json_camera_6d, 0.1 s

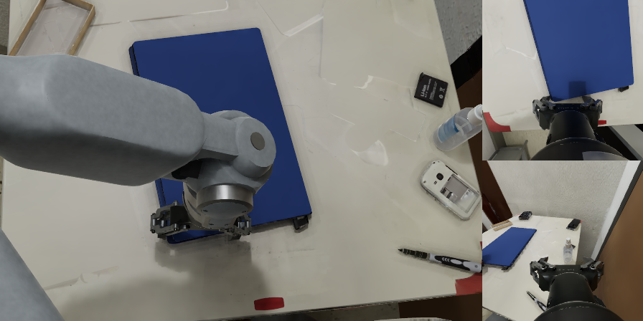R 399 10 803, -38 -56 73, 92 -29 26, 102. L -67 117 851, -17 40 90, 99 4 17, 96. Camera 858, 15 -30 -94
{"right": {"position": [0.399, 0.010, 0.803], "rotation": [-0.065, -0.776, -0.627, 0.921, -0.289, 0.262], "gripper": 0.102}, "left": {"position": [-0.067, 0.117, 0.851], "rotation": [-0.028, -0.917, 0.398, 0.985, 0.042, 0.166], "gripper": 0.096}}

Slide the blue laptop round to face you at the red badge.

{"right": {"position": [0.399, 0.010, 0.803], "rotation": [-0.065, -0.776, -0.627, 0.921, -0.289, 0.262], "gripper": 0.102}, "left": {"position": [-0.051, 0.112, 0.854], "rotation": [-0.051, -0.922, 0.383, 0.988, 0.009, 0.153], "gripper": 0.092}}
